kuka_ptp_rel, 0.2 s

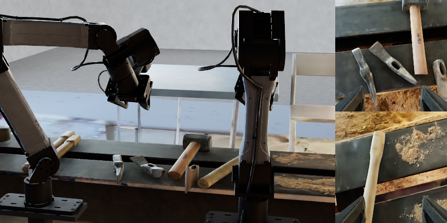R joints 6 84 72 -46 11 15, 374 -244 188, 54 -14 -83, -22 -98 2, 58. L joints -63 66 62 -59 -35 -48, 204 63 215, 68 -8 -73, -11 -99 0, 57. Camera -1057 -278 532, 95 19 -25, 20 -98 0

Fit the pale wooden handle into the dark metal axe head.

R: PTP_REL {A1 1.42, A2 2.13, A3 -1.49, A4 4.14, A5 1.91, A6 1.85}
R: GRIP(57.0)
L: PTP_REL {A1 -5.43, A2 4.53, A3 -0.04, A4 1.95, A5 -3.52, A6 -4.90}
